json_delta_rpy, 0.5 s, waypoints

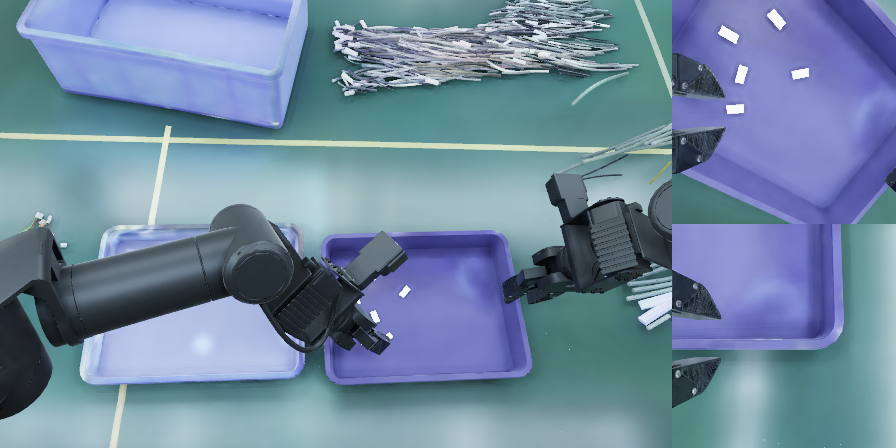R 396 -362 68, 1 13 -99, 1 -99 -13, 36. L 337 -111 60, -1 -45 -89, -79 -54 29, 28. Camera 160 -8 872, 42 -5 -91, -3 -100 4

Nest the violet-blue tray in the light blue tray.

{"right": {"position": {"x": -1.8, "y": 4.1, "z": -20.0}, "rotation": {"roll": 0.1, "pitch": 0.8, "yaw": 0.1}, "grip": 0.00}, "left": {"position": {"x": 4.8, "y": 26.8, "z": 72.1}, "rotation": {"roll": -0.1, "pitch": -0.5, "yaw": 0.1}, "grip": 0.37}}
